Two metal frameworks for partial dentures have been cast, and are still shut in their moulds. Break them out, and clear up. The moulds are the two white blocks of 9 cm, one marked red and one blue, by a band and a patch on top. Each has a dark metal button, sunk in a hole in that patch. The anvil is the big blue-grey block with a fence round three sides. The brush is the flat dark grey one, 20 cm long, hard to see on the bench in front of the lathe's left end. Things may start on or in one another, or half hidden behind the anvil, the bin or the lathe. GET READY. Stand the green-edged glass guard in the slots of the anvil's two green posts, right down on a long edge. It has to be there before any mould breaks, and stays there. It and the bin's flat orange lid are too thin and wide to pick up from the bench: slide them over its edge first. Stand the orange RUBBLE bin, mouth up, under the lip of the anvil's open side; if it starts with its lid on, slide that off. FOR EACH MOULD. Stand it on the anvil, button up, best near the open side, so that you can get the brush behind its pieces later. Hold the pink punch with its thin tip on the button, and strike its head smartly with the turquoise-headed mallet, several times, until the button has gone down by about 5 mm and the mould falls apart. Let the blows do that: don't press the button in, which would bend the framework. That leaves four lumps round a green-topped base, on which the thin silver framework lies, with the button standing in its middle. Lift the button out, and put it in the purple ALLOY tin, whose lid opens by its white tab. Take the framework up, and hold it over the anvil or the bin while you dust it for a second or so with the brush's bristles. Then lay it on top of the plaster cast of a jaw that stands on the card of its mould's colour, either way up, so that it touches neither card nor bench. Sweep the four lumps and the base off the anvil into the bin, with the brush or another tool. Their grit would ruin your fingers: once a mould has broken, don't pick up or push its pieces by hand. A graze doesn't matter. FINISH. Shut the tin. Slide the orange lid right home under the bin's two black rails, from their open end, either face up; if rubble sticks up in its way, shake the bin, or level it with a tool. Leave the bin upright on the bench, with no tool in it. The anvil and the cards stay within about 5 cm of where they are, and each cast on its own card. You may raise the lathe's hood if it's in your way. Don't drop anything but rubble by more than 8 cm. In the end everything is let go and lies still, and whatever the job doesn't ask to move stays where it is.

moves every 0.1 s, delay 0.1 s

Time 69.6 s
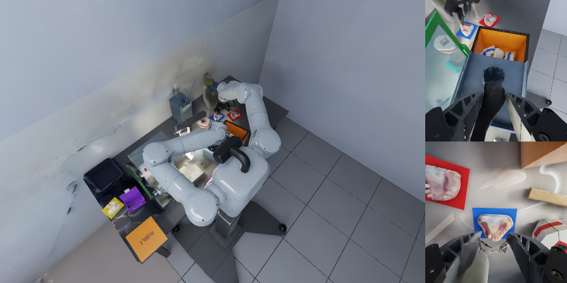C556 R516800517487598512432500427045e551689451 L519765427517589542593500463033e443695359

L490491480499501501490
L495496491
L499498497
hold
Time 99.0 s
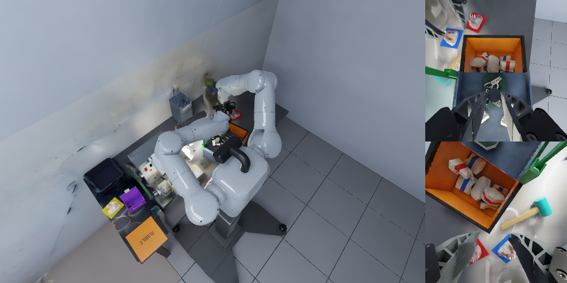C556 R526776485505600497400504493052e563661441 L526769442521592534584501446020e456686367

R508484451499454504500 L463467473503503508490e480458469
R499493440499457504500 L454467466503501510490
R493499437500461504500 L453467462503500510490
R488504439500466503500 L453467461503498509490
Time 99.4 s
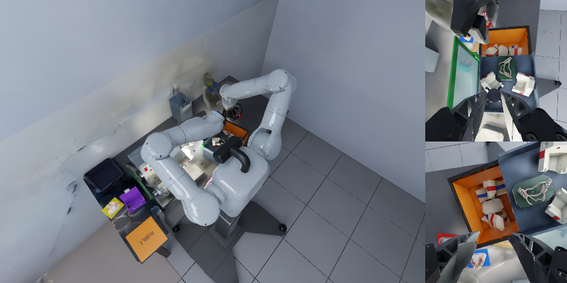C556 R529771466504600499425502434052e582659436 L510756431511592537583512445020e449671354

R486506443500472503500 L453468461502495509490
R490506460500481502500 L453469460501492509490e496461445
R493504474500488502500 L452471458501490508490e501462441
R496503489500495501500e492491497 L450472457500487508490
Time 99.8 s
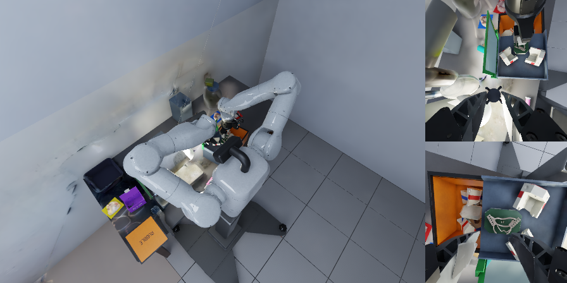C556 R525773448501600500451501413052e588662436 L493745417499592539585521451020e443660336

R498502495e489487495 L450474456499484507490
R502501501 L451476457499480507490
L452478456498477506490
L451482455498475505490
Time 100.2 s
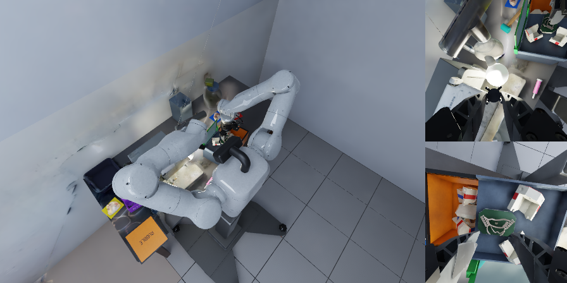C556 R524774445501600500455500411052e585659435 L470734396479592533592530476020e447648311

Re491489495 L450485454499474504490e531482452
Re488486493 L449494453499472502490e529487457
R503500501 L446500453500471500490
L447512455501471497490
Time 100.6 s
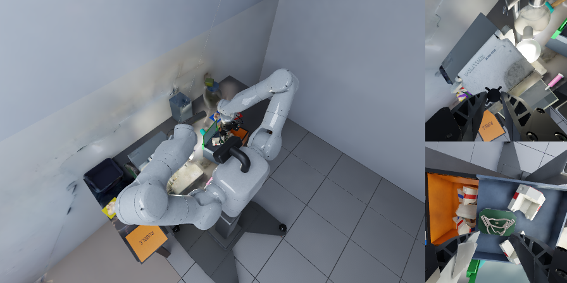C556 R524774445500600500455500411052e583656434 L453729380466592522594533507020e456642295

L450521458503472495490e504507475
Re489489494 L454532462504474492490e496512478
Re488487493 L455538464505475491490
L457546469507479489490
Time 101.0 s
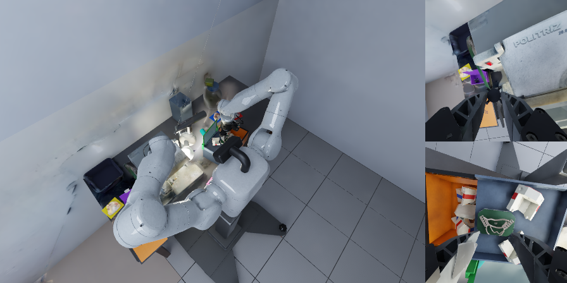C556 R524774445500600500455500411052e582655433 L429739362466593512584525548020e455648282

L458551473508483488490
L462554479509489487490e475551472
Re491491495 L463555482510493488490e481554474
Re490491494 L464557485511497489490
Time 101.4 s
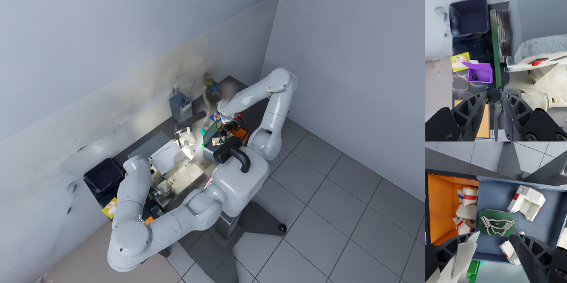C556 R524774445500600500455500411052e580654432 L411758353477596518575506565020e444667271

L465559488512500490490
L469556491511502491490
L472552493511503493490e491525504
L480536495508503496490e491503510
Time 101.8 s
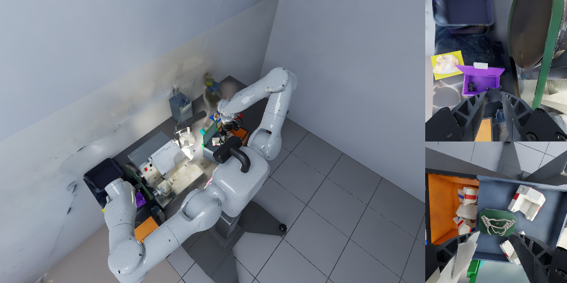C556 R524774445501600500455500411052e578652431 L397781350490593535577485562020e439689263

Re492493496 L488524492503502497490
Re493494496 L495510498
L498504498
hold
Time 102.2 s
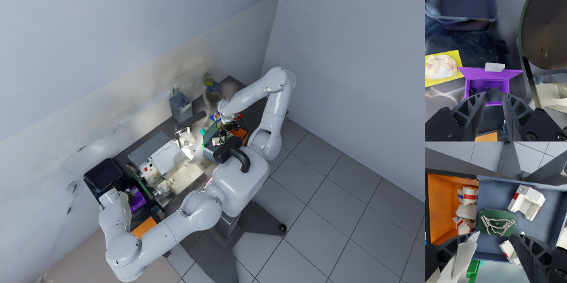C556 R524774445501600500455500411052e577651431 L392789349494591541578479559020e437690266

hold
hold
R498507499500502501500 L502508502
R496513500500504500500 L504516503
R499517498 L505531501
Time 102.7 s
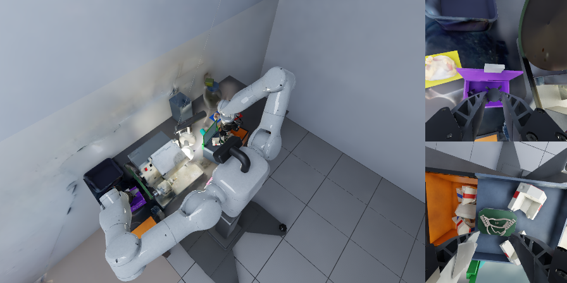C556 R524776445500600500453500412052e576651431 L393791349493591541578479559020e436690268

R499517500 L504541500
R500513500 L504536497
R499508500 L503525497
R499503501 L501510499e497506503
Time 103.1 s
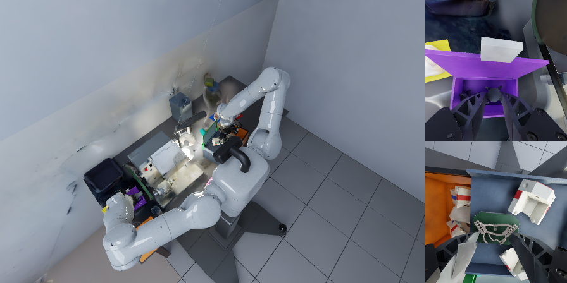C556 R524781444501600500452500412052e572654435 L394804350494591541578479559020e432690275

L501503499e500505498
R499501501500500501473 L500500500500500500514
R499501501500501501473 L500500500500500500510
R501494502501501500484 L500493500500500500506
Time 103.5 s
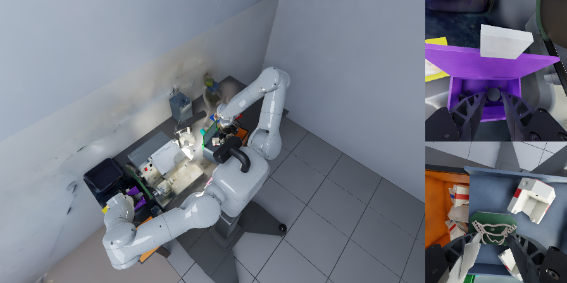C556 R523782444500600499452500412039e572654435 L394805350494591541578479559027e431691275

R501487501500501500490 L501486500
R499482500496501505490 L500471500500502501500
R498482499493502510490 L500461500500505502500
R499485500491505513490 L497457501501513507500e521519468
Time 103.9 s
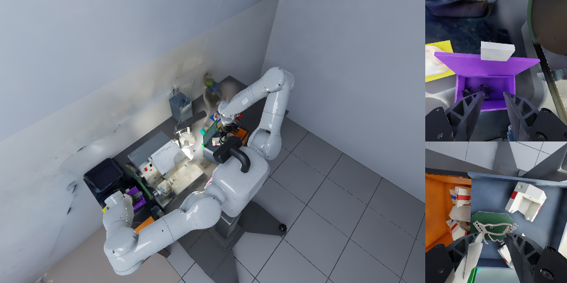C556 R524777444496600495452494413035e578654433 L394798348494592539579480557030e434692270

R498488499490505515490 L497459499501520511500e522533468
R498489500489505515490 L494461504502522512482
R498489500489505515490 L493462508503523512482
R498490501489505515490 L484474518505519514490e500501500
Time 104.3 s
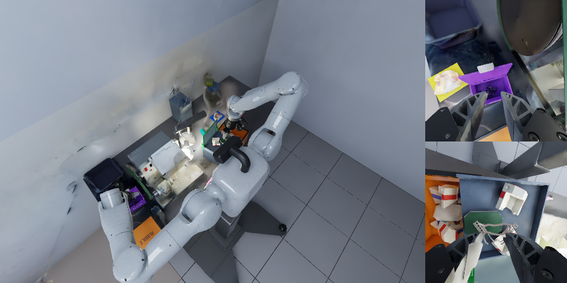C556 R524773442479596482451474417035e593658431 L393784347493591540593492535022e441700260

R499490500489505515490 L475487526506515517500e491489511
R499491502492505511490e511503495 L476494540508514516500e482474523
R499493502494504508490e505501497 L473495543508515517500e477454532
R500497502497502504490 L480508533506512514500e476448533
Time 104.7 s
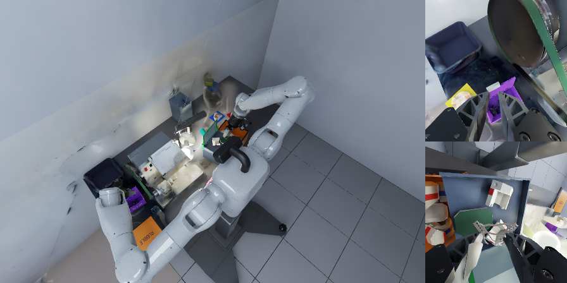C556 R523769441458585469453451427035e602662428 L386779354486586549598508515013e441705260

R501499503 L486519523504509511500e477445533
R499499502 L495520507500506506500e482446526
R499499502 L505517492496504500500e487448518
R499499502 L514508479492503495500e494453509
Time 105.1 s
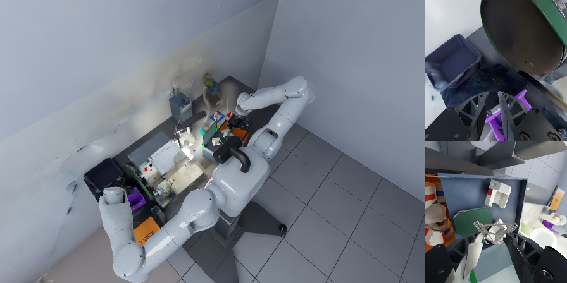C556 R523769441456584468453449428035e602663428 L383784360483583553598517506013e439706263

R499499501 L521504470489502492500e498459503
L522508471489503491500e495458507
L521514474488503491500e491458513
L515522480490502493500e486457520
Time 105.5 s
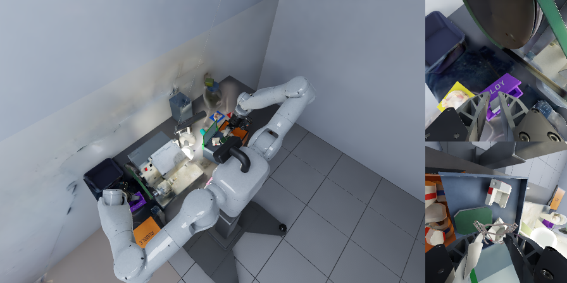C556 R523769442456584469453449428035e602663428 L391788348495592539600506500012e440705262

L511528487494502494500e482455525
L507526491497501496500e482453525
L503520495e482451525
L502514498e482450526
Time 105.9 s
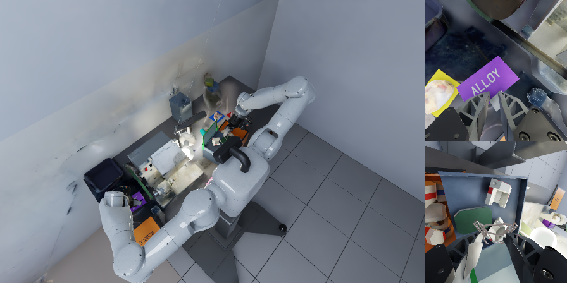C556 R523769442456584469453449428035e602663428 L395797343501595532600499498012e438706263

L502512499e482449526
L502500499e486449520
L502490499e490451514
L510488496502494502500e505472492
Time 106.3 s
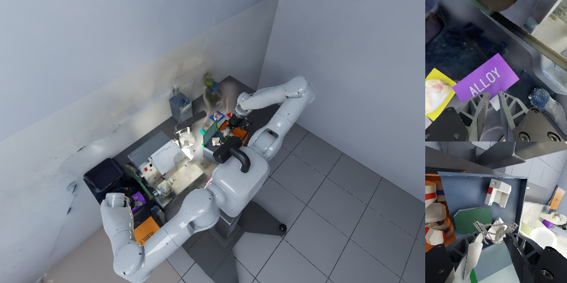C556 R523769442456584469453449428035e602663428 L395799343502595532600499498012e439706263

L516490495505489504500e526506473
L534502489508483504500e560559459
L543511487511477505500e590591457
L555519482514472505537e631624461
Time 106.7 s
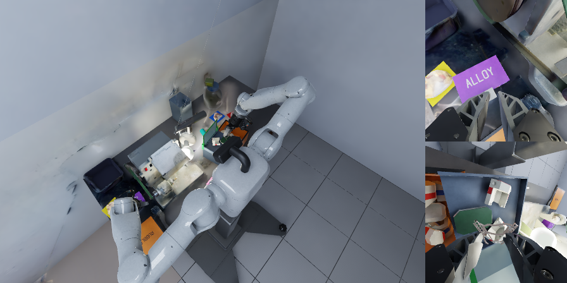C556 R523769442456584469453449428035e602663428 L402796341486590542598505520012e446700255

L561522481517468505537e673649472
L562524479516470503524e707664481
L559524479515473503505e745672488
L545520484509482501500e763675486
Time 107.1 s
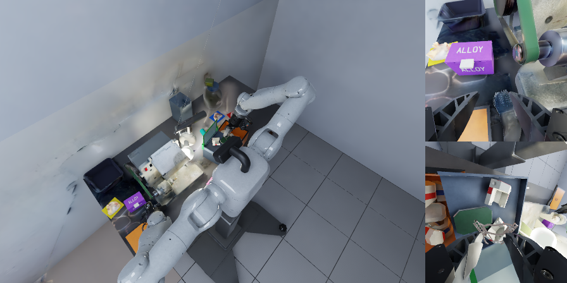C556 R523769442456584469453449428035e602663428 L420801336455573551578505562049e450691253

L534516488505490498500e785665482
L514506495503495500500e791655479
L507504498e793649477
Le794645476
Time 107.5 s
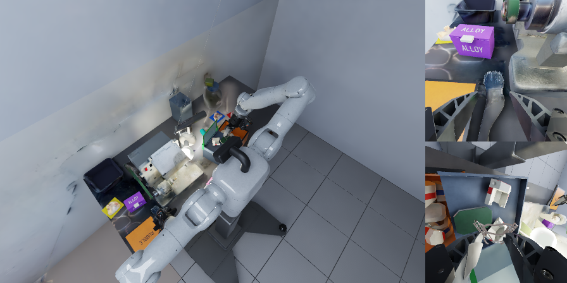C556 R523769442456584469453449428035e602663428 L430806332447569549569500573049e446697255

Le795645476
Le795645476
L500509501
L499517501500501500500
L498522499
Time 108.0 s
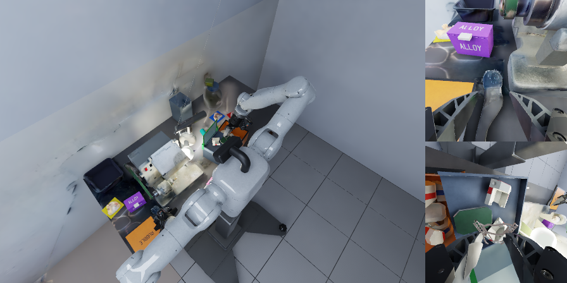C556 R523769442456584469453449428035e602663428 L430808332448569550569500572049e445699256

L499523499
L500514499
L499505499
L499500499500500500474
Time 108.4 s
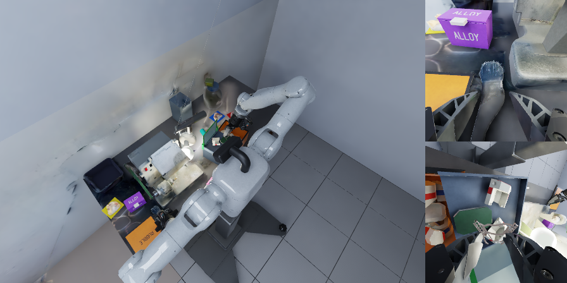C556 R523769442456584469453449428035e602663428 L430815332448569550569500572049e445705257

L499500499500500500474
L499500499500500500485
L499500499500500500490
L499500499500500500490
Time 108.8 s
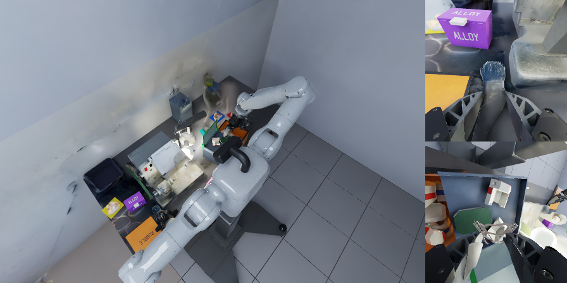C556 R523769442456584469453449428035e602663428 L430815332448569550570500572033e445705256

L499500499500500500490
L499492499
L499484500
L492467501501503497490
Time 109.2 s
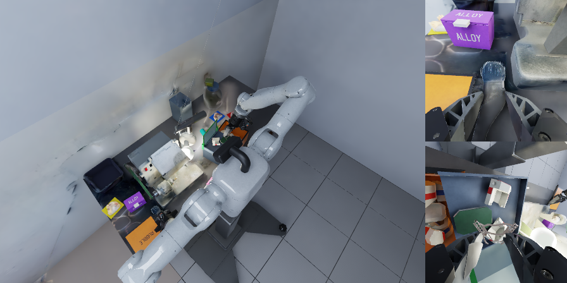C556 R523769442456584469453449428035e602663428 L430814331448569550569500572033e445704256

L484453501502506494490e496426516
L472441500502510492490e500404532
L474437503502516487490e511398542
L471429505502519489490e527410541
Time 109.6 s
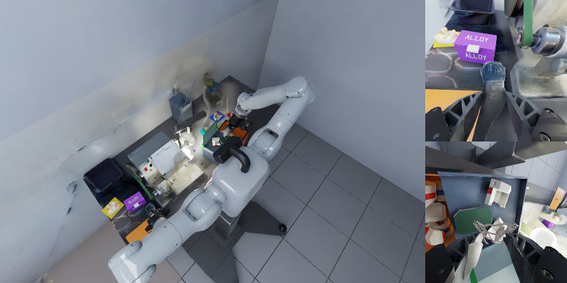C556 R523769442456584469453449428035e602663428 L424796330462574556575489565033e447676262

L472427505501519489490e534432534
L479425509501519489490e533449529
L486427514501520491490
L502435521499521491490
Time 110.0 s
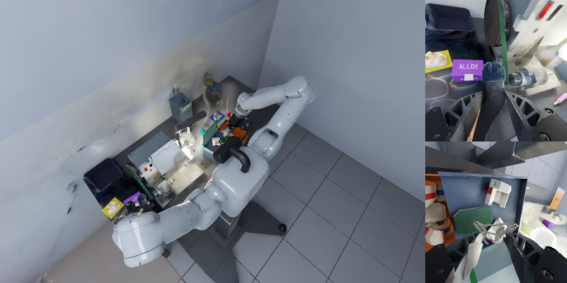C556 R523769442456584469453449428035e602663428 L417767333495577564586471542033e458649276

L512438527499521493490
L528446534499521494490
L538453536498521496490e519481525
L547463537498520497490e521482524
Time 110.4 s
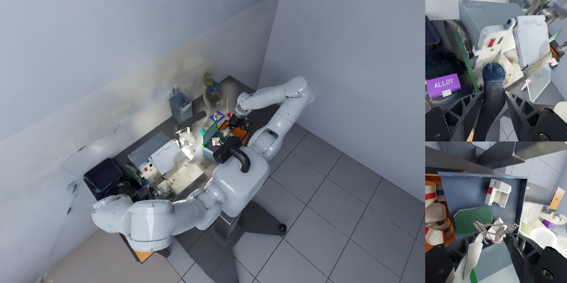C556 R523769442456584469453449428035e602663428 L425743345523577560591461516033e466641283

L551472536497518498490
L557478538497517499490
L560482539498517501490
L562489538499516501490
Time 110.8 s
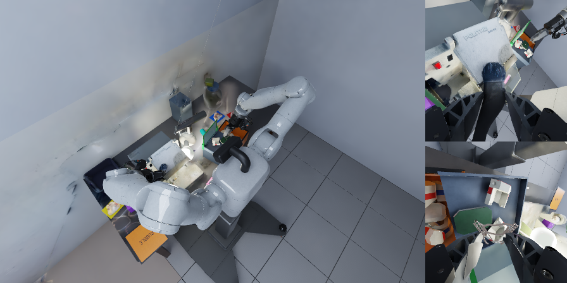C556 R523769442456584469453449428035e602663428 L446732360538578549591459495033e474634291

L560494538499514502490
L560502539500514503490
L560506540502514503490e498498515
L559514539503513503490e490500519
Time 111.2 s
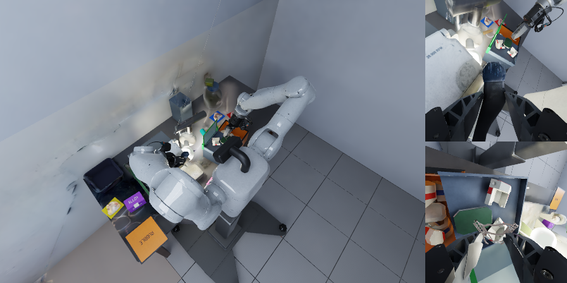C556 R523769442456584469453449428035e602663428 L470730377543580542590463478033e480632299

L557517540505513503490
L554526539505512504490
L551532539506510505490
L547539537508509505490e484510551
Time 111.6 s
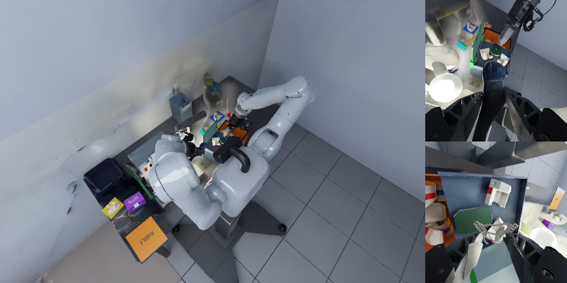C556 R523769442456584469453449428035e602663428 L489736393545579542588470463033e478631309

L543543536509508505490e481516556
L540548535510506504490
L536552535512505505490
L529552530511504505490
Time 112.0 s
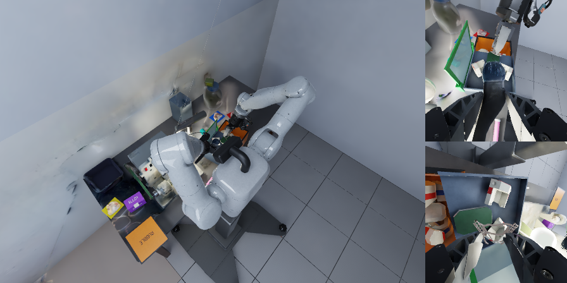C556 R523769442456584469453449428035e602663428 L505753410542576550586485451033e474637333

L524550526510503504490e493543557
L515536517507502503490e485536537
L512523509503501500490
L505510505
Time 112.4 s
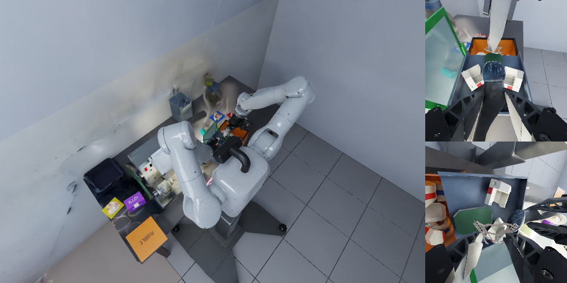C556 R523769442456584469453449428035e602663428 L514772422539570560584499446033e473652356

L501504501e496505503
Le495502500
hold
hold
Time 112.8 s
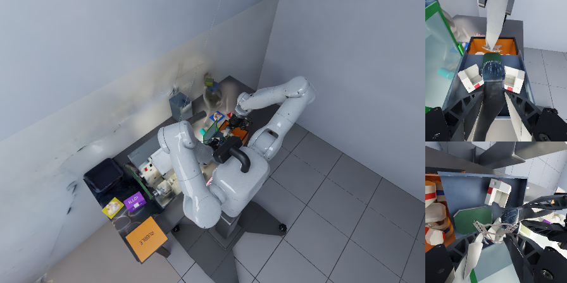C556 R523769442456584469453449428035e602663428 L515774422539570560584500446033e472655358

hold
L504499506501499500508
L510499511
L514499512e489510503
L514499512e484512502
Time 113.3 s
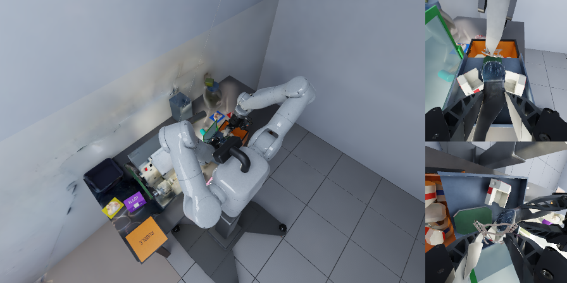C556 R523769442456584469453449428035e602663428 L517774425538569561585500447034e472655359

L505497510
L496497507
L498497503
L505497498e488505497
